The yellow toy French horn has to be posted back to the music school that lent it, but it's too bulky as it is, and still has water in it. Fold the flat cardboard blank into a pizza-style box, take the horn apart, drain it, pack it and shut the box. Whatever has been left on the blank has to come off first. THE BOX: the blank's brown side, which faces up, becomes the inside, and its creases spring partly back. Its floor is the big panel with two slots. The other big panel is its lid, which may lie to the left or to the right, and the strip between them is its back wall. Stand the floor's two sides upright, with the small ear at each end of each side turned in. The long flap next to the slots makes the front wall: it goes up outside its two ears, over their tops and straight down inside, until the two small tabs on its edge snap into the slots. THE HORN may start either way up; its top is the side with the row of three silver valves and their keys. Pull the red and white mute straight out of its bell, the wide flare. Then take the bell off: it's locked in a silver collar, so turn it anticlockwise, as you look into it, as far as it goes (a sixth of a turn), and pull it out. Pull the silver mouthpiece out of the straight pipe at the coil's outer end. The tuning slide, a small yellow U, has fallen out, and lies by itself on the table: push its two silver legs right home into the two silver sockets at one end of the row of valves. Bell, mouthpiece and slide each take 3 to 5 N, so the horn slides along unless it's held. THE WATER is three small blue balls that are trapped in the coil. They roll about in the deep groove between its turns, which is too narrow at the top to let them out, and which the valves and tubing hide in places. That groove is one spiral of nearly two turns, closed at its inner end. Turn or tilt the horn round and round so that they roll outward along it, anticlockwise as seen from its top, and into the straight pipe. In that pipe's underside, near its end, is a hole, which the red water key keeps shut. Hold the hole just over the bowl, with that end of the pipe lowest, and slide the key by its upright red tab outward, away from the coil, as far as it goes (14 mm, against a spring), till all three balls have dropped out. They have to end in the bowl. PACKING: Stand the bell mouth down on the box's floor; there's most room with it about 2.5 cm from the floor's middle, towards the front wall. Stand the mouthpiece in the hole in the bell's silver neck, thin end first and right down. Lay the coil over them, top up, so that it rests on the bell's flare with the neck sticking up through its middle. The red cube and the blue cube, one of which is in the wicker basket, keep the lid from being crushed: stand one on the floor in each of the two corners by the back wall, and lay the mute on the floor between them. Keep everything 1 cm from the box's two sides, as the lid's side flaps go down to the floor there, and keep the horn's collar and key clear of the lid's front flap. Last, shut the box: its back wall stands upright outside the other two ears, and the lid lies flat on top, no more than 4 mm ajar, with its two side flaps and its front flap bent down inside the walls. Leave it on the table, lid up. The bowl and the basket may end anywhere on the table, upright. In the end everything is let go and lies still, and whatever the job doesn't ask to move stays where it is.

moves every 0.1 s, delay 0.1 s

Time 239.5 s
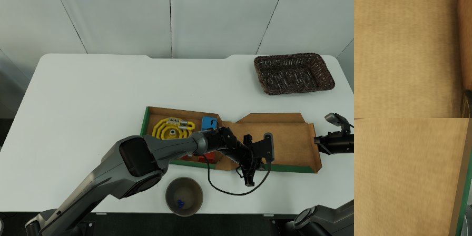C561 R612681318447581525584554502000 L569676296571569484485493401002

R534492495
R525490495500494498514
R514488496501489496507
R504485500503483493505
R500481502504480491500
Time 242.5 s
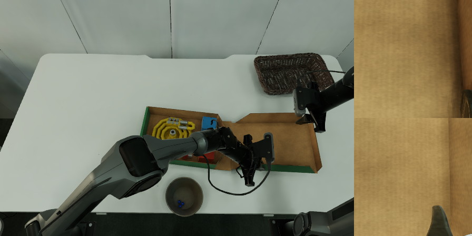C561 R600660336484598512510489599043 L570676296571569484485493401002

R500514502
R500510501
R500506500
R500505500
R500505500498501500460
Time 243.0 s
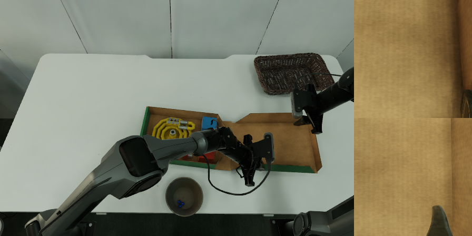C561 R600664337485598513510489599043 L570676296571569484485493401002

R500504500499501500460
R500503500499501500471
R500503497498500500491
R501502498
R501502499
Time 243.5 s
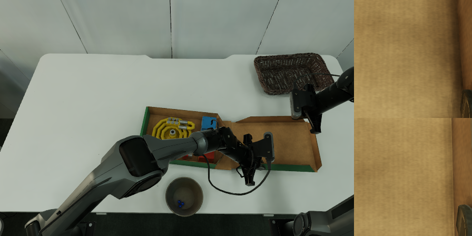C561 R600664337485598513510488599002 L570676297571568485486494401002

R501502500
hold
hold
R501500500500500500524
R501500500500500500524
R501499500500500500517
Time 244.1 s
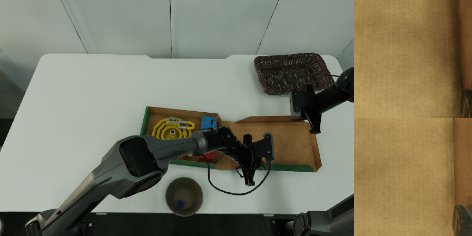C561 R600665337485598512510490599016 L570676297571569485486493401002

R501496501
R500496501
R500496501
R500496501
R502487499
R503477498
R504470497
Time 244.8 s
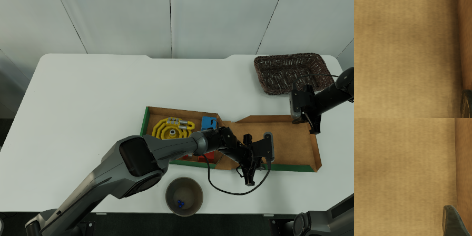C561 R600664337485598511510490599025 L570676297571568485486493401002

R505468496
R504478496
R503488496
R502495497
R502498498
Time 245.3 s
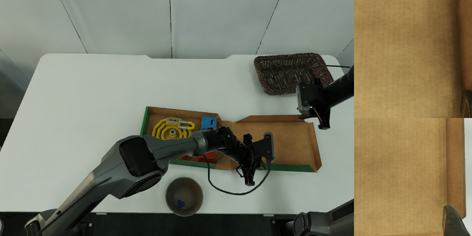C561 R601656336485598512509490599025 L570676297571568485486493401002

R502498499
R502498499
R502498499
R501498500
hold
hold
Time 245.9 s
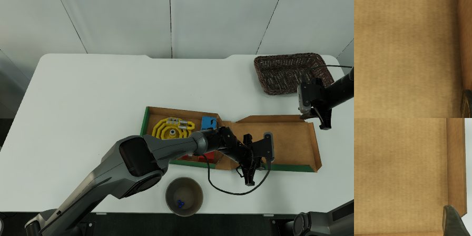C561 R601655336485598512510490599025 L570676297571568485485493401002

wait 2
R507501496499507502496
R513503491497514505500
R518504488496520507492
R518505487495522509494
R516506488495522510492
